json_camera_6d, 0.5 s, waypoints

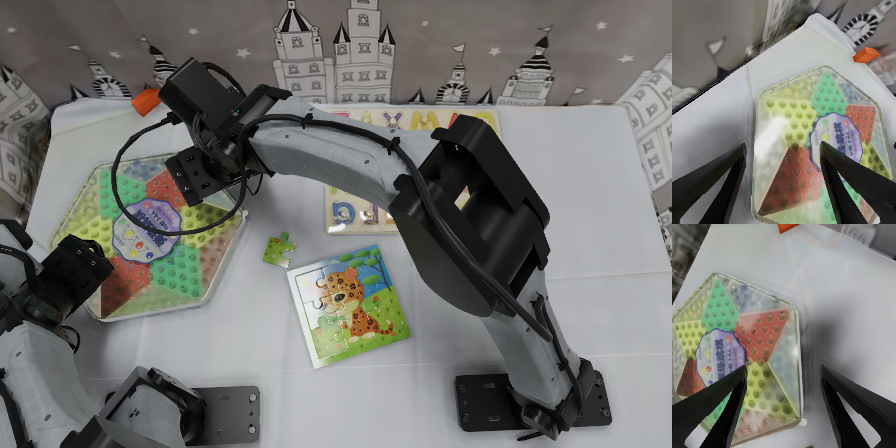R -189 -69 695, -48 15 87, 74 -46 49, 76. L -357 58 640, -21 -30 93, 73 -68 -6, 76. Camera 684, 1 -35 -94
{"right": {"position": [-0.189, -0.069, 0.695], "rotation": [-0.469, -0.877, -0.105, 0.744, -0.456, 0.488], "gripper": 0.076}, "left": {"position": [-0.357, 0.058, 0.640], "rotation": [-0.654, -0.665, -0.360, 0.727, -0.685, -0.055], "gripper": 0.076}}

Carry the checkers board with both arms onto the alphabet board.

{"right": {"position": [-0.199, -0.068, 0.694], "rotation": [-0.470, -0.874, -0.122, 0.723, -0.461, 0.514], "gripper": 0.075}, "left": {"position": [-0.357, 0.059, 0.640], "rotation": [-0.654, -0.669, -0.352, 0.727, -0.685, -0.049], "gripper": 0.075}}
